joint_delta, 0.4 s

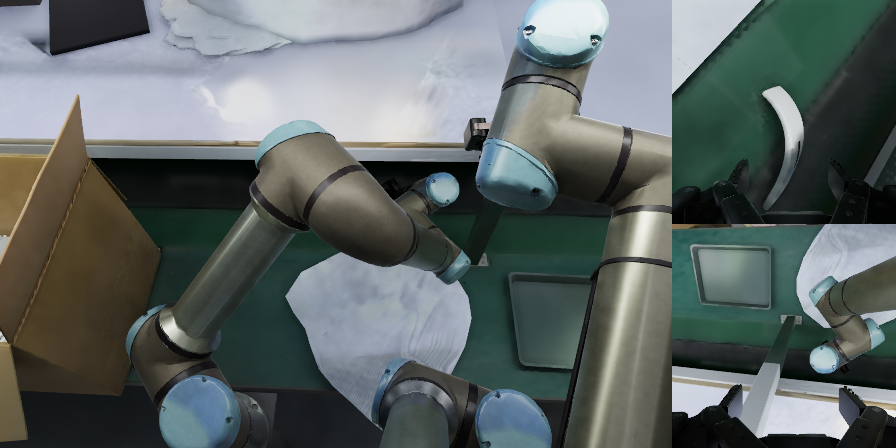R joints 72 -121 107 -99 -93 -20, 379 -240 606, 34 -16 -93, 0 99 -17, 87. L joints 40 -38 95 -151 -59 -3, 630 -92 71, 43 30 -85, 59 62 52, 75. Camera -111 -10 1167, 52 6 -85, 5 -100 -4

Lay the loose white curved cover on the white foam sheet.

L459544510480627471472
